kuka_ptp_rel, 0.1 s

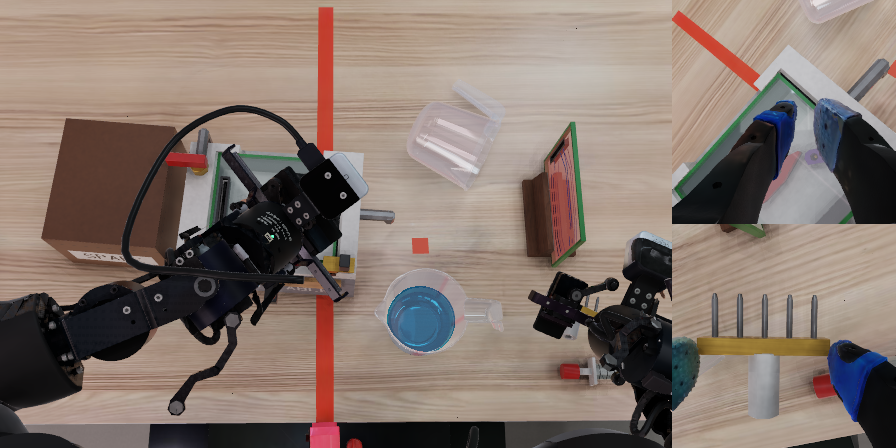R joints -35 55 0 106 76 -26 -33, 195 -272 89, 40 5 -92, -36 -91 -20, 62. L joints -35 -36 69 114 -26 15 49, 294 -9 193, 60 -47 -65, -75 -60 -27, 11. Camera 44 -13 896, 29 0 -96, -1 -100 0

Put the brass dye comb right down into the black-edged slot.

R: PTP_REL {A1 0.31, A2 -2.48, A3 1.90, A4 0.74, A5 -2.20, A6 0.68, A7 -2.87}
R: GRIP(51.4)
L: PTP_REL {A1 0.51, A2 -0.23, A3 -0.07, A4 -0.03, A5 0.56, A6 0.45, A7 -0.77}
L: GRIP(19.9)
